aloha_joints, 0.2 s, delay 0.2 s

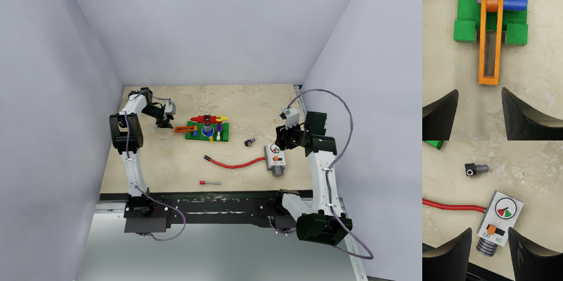R joints -9 56 59 -54 -23 -26, 246 -293 214, 63 30 -72, 42 -91 -2, 44. L joints 3 131 107 -68 49 98, 442 219 68, 1 -76 -65, -100 5 -6, 53. Camera -163 8 966, 48 0 -88, -1 -100 -1
[0.049, 2.285, 1.860, -1.186, 0.863, 1.714, 0.61, -0.157, 0.985, 1.030, -0.937, -0.408, -0.451, 0.50]

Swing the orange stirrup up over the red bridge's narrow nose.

[0.038, 2.317, 1.841, -1.190, 0.913, 1.733, 0.61, -0.201, 0.918, 0.990, -0.913, -0.390, -0.426, 0.50]
